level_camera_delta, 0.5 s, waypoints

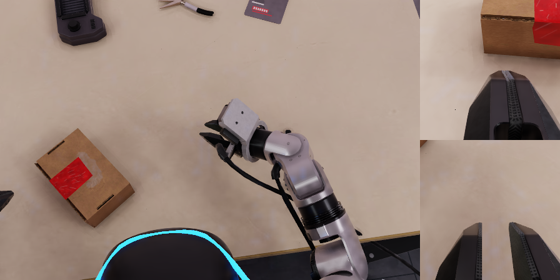R -12 716 332, -81 41 42, 45 -2 89, 18. L -356 720 212, 56 49 67, 75 4 -66, 0. Camera 791, -1 92 40, 100 1 0

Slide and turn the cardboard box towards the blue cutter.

R364498484490466487482 L547492495488532503499
